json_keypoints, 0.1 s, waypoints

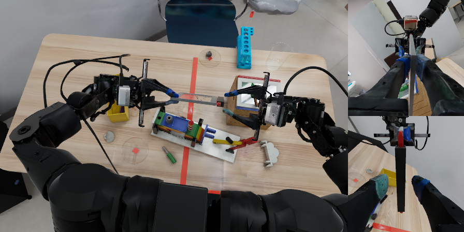R 269 -70 319, 1 100 -2, 82 0 57, 31. L 255 53 342, -16 -96 23, -82 0 -57, 6. Camera -6 22 863, 38 5 -92, 13 -99 0
{"right": {"points": [267.2, -190.2, 321.2, 248.0, -70.2, 304.6, 289.9, -70.3, 333.6]}, "left": {"points": [274.1, 167.7, 313.8, 244.5, 52.5, 334.6, 265.8, 52.6, 349.3]}}

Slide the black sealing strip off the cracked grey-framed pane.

{"right": {"points": [265.4, -182.3, 319.5, 258.6, -62.3, 313.2, 275.2, -62.4, 324.5]}, "left": {"points": [273.9, 167.2, 313.7, 246.5, 52.2, 336.4, 263.0, 52.3, 347.8]}}
